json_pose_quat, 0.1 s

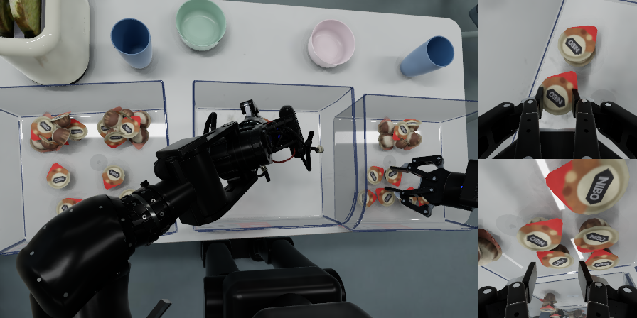R 292 -288 54, 20 54 -82, -93 36 0, 49. L 419 34 52, 30 -33 -89, -93 -32 -20, 35. Camera 302 195 709, 7 -16 -98, -3 -99 16
{"right": {"position": [0.292, -0.288, 0.054], "rotation": [0.247, -0.538, 0.788, 0.171], "gripper": 0.049}, "left": {"position": [0.419, 0.034, 0.052], "rotation": [0.042, 0.781, -0.581, 0.226], "gripper": 0.035}}

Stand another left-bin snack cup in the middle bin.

{"right": {"position": [0.291, -0.287, 0.053], "rotation": [0.247, -0.538, 0.788, 0.172], "gripper": 0.050}, "left": {"position": [0.419, 0.029, 0.039], "rotation": [0.042, 0.781, -0.581, 0.225], "gripper": 0.024}}
